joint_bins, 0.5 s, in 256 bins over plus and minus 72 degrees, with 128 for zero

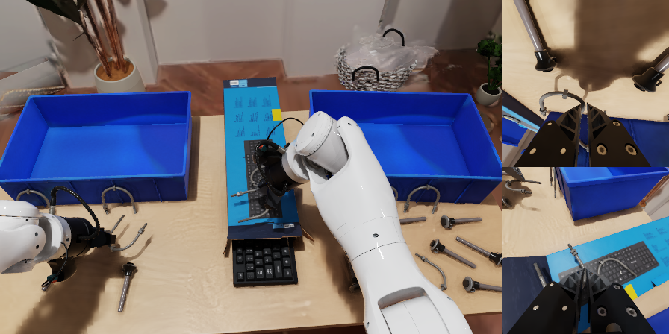R joints -43 -86 69 -54 -40 29 73, 586 -27 81, 25 47 -85, 94 -32 11, 6. L joints -8 -31 50 -88 65 -14 -2, 497 296 46, 48 -26 -84, 18 97 -19, 5. Camera 81 -5 796, 62 0 -78, 0 -100 0

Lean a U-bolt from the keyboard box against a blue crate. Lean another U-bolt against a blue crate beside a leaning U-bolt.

125 138 118 111 132 122 128 0 131 134 120 117 94 137 109 0
